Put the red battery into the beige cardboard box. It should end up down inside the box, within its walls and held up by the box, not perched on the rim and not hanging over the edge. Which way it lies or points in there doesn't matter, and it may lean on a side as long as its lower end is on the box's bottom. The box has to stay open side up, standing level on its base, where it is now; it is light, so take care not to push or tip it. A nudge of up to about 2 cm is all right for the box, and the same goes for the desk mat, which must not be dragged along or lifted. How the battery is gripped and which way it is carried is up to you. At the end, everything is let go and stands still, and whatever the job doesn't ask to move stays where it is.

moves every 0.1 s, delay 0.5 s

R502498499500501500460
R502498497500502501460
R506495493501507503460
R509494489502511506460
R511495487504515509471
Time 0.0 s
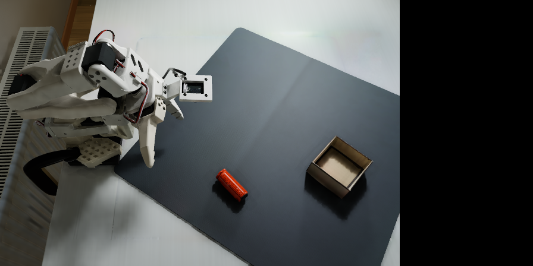C559 R494608320553585501496502600114

R512495485506518510485
R513496484507519511500
R514497484507521511500
R513498485508522512500
R512499485508522513500
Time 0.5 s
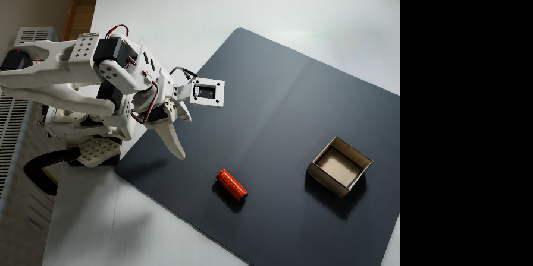C559 R497606317548588497508500600051

R512502484508522514500
R514503483508522513500
R513507484506519512500
R513509485505517510500
R509511489503512506500
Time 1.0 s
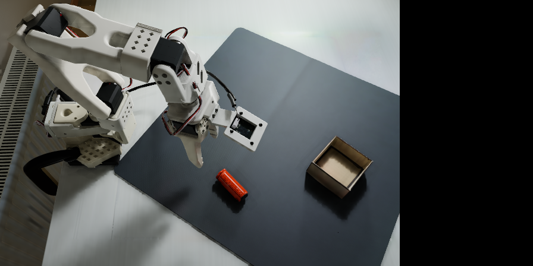C559 R505604309527596495545492589042

R506512492501506502500
R501510496501503502500
R498507499501501502500
R497504500
R497502500
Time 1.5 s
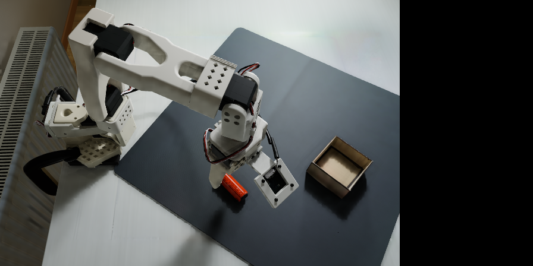C559 R512607301506600501573495568042

R497501500
R497502500
R498502500
R498501500
hold
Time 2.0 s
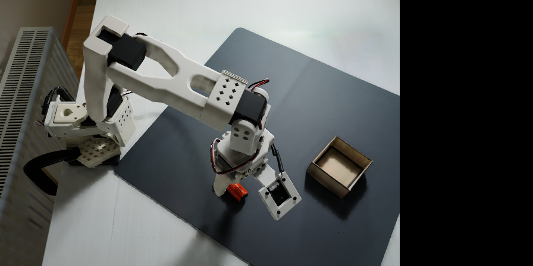C559 R514611300504600501576496564042

R498505500500497501500
R497510501500493501500
R498510500500493501500
R499506501500496501500
R499506500
R499507500
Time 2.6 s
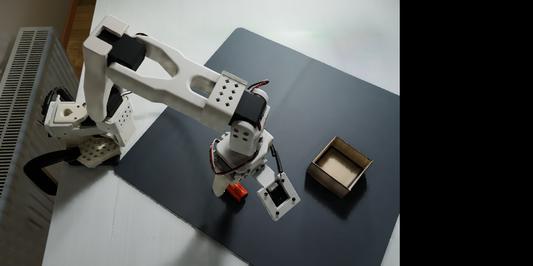C559 R513611300504600502576496564042

R500507500
R500508500
R499506500
R499503501500500501460
R500501500500500500460
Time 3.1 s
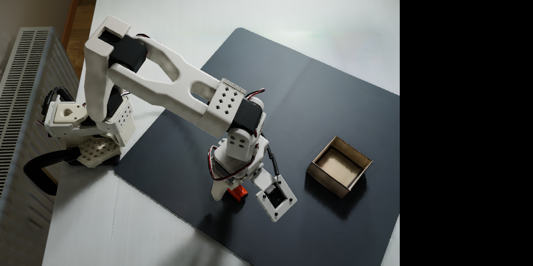C559 R513614300503600502572496569042

R500501500500499500471
R500500500500499500482
R500500500500499500482
R500500500500499500482
hold
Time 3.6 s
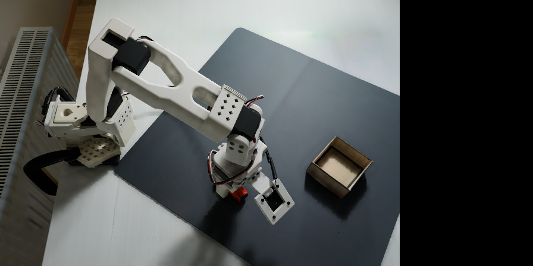C559 R513617300503600502572496569023

hold
hold
hold
R501496500
R503491500499500499490
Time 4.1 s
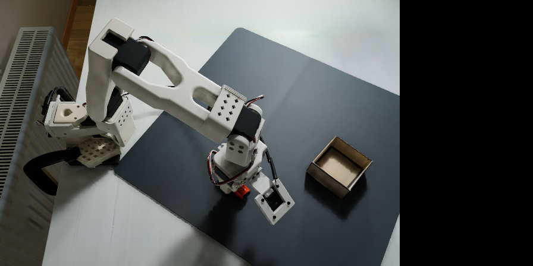C559 R513617300503600502572496569018

R508481501498496496490
R513473503497492494490
R524471504495485489490
R531473505493480486490
R536477506492479484490
R538482506491478483490
R539485506490478483490
R540487506489478483490
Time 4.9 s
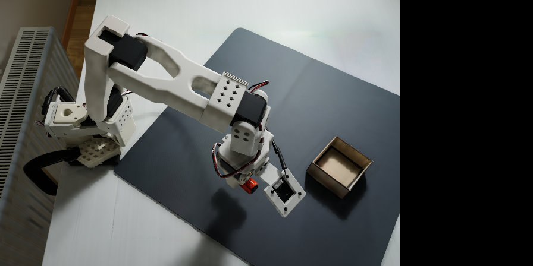C559 R516610300508600500566495575018

R539492506489480485490
R539494506489482485490
R529499506492487490490
R520500506495491494490
R515502504497495495490
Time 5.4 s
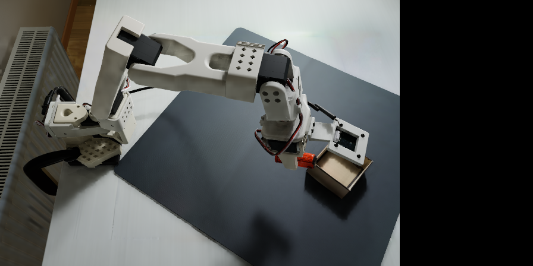C559 R535600302537592493529495595018

R512502504498497495490
R509503503499498496490
R508504504500499497490
R505502503
R502499503
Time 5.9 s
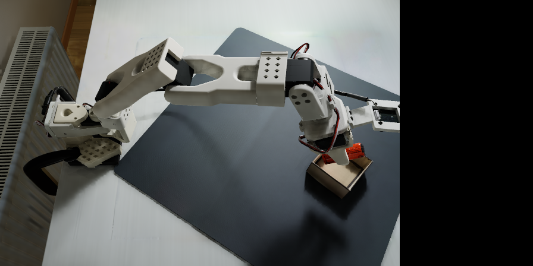C559 R550600304556583492505506600018

R502498502
R502498502
R501497503
R501498503
R501498503
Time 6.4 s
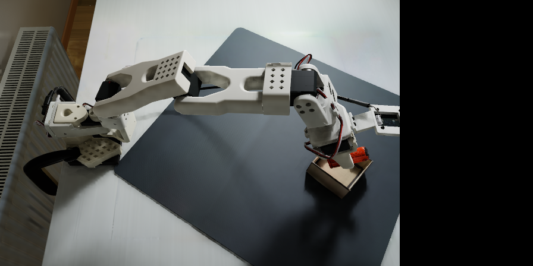C559 R553604304557582492503507600018

R501499503
hold
hold
hold
R500502502
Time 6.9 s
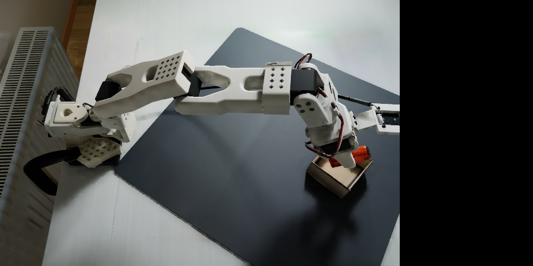C559 R553603304558581492503507600018

R500505502501501501490
R499506502502501502490
R500505502
R500506501
R500505500
R500507500
R500506500
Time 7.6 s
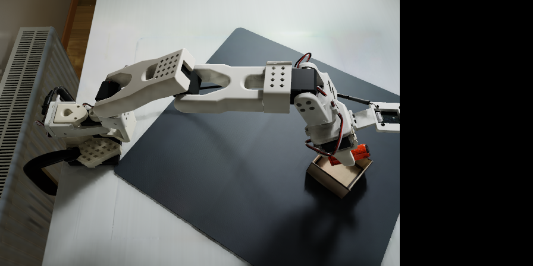C559 R554604305558581493503507600018

R500506500
R500506499
R500506500
R500506499
R500505499
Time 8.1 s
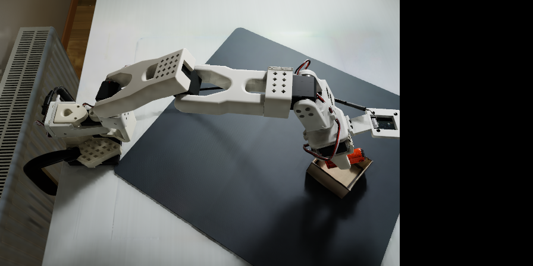C559 R554608306557582493503506600018

hold
hold
hold
hold
R499500500500500501514
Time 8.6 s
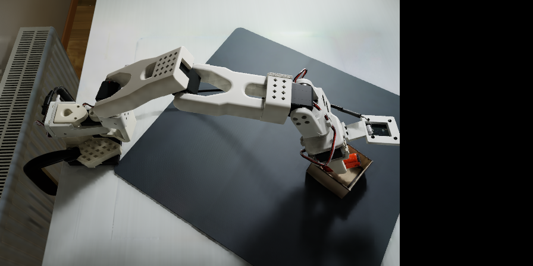C559 R554612306557582493503506600018

R500500500500500501510
R500496501501501500508
R499494504
R499486503
R499476502500499499500
R496469502500499498508
R492467503500499499508
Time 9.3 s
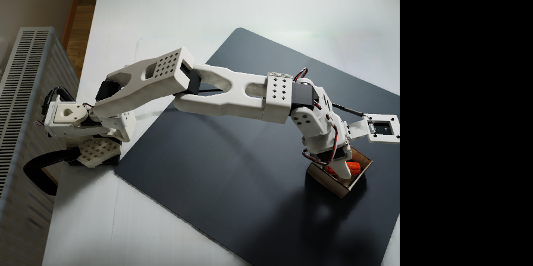C559 R554611306558581493503506600027

R488464503500499498519
R484469504500500499515
R490484504500499499509
R496500502
R499504502
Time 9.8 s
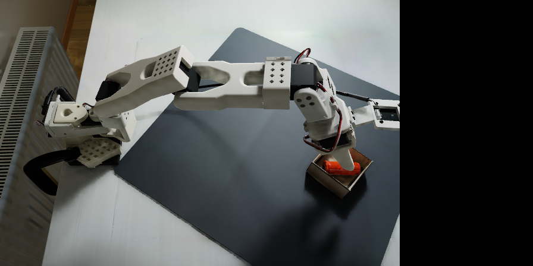C559 R553603306557582494504505600030

hold
hold
hold
hold
hold
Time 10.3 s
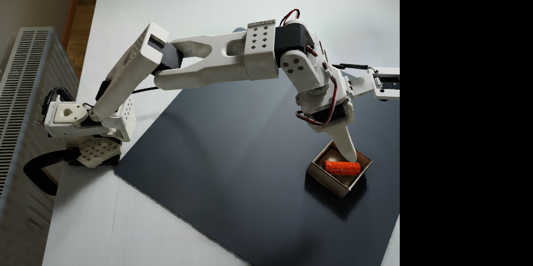C559 R548590307560580493504506600049

hold
hold
hold
hold
hold
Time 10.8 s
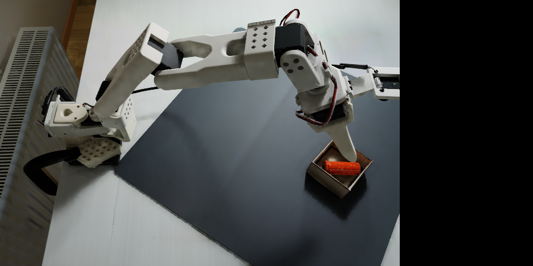C559 R548591307560580493504506600049

hold
hold
hold
hold
hold
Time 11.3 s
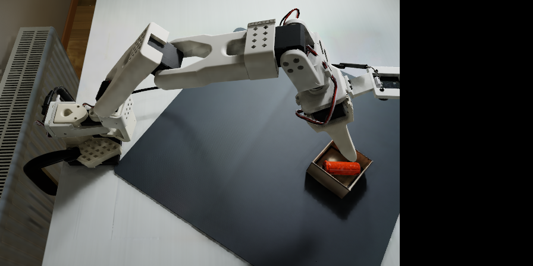C559 R548591308560580493503506600049

done
